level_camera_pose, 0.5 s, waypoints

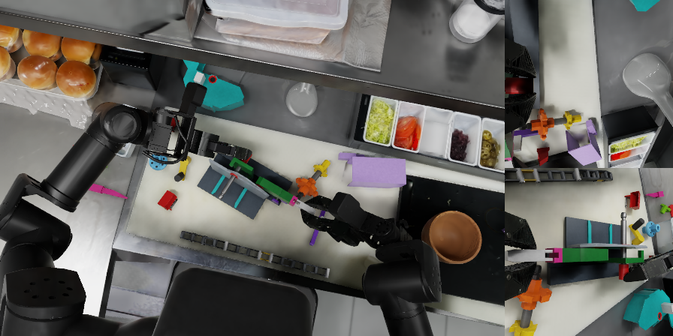R 133 1002 144, -58 74 35, 52 0 85, 15. L -17 1011 287, 74 68 0, 63 -68 -38, 20. Camera 1110, 0 97 24, 100 0 0
R533751286442574535552500585015 L496753322574568500563432462020

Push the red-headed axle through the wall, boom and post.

R533751286442574535552500585000 L497753324574568500563432462005
